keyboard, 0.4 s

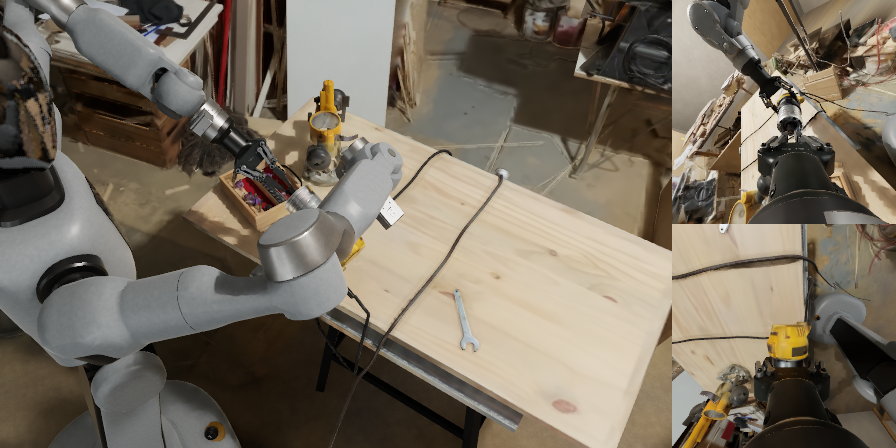R -21 1050 864, -30 92 27, -67 0 -74, 69. L -110 994 945, 72 62 -31, -69 60 -41, 17. Camera 1185, 0 76 65, 100 0 0

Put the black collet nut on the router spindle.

R> x41 L> z13
